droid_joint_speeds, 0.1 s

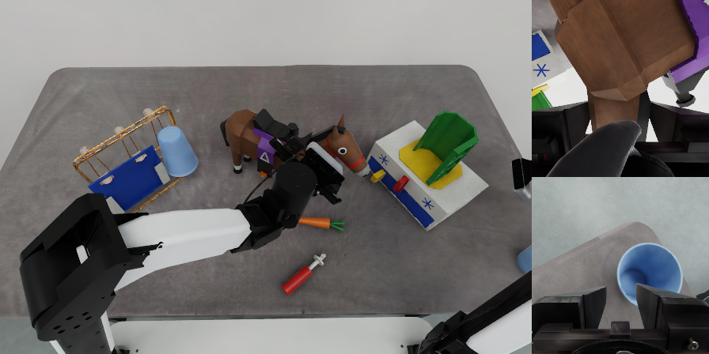R joints -38 111 95 -76 30 -98, 229 -587 135, -34 -36 -87, -85 51 12, 32. L joints -57 109 65 34 -29 27, 367 -105 193, 87 -46 -19, 49 71 51, 62. Camera -5 8 695, 52 -1 -85, -1 -100 0

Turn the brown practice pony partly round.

[0.00, 0.00, 0.00, 0.00, 0.00, 0.00, 0.64, 0.35, -0.39, -0.47, 0.08, 1.23, 0.14, 0.76]
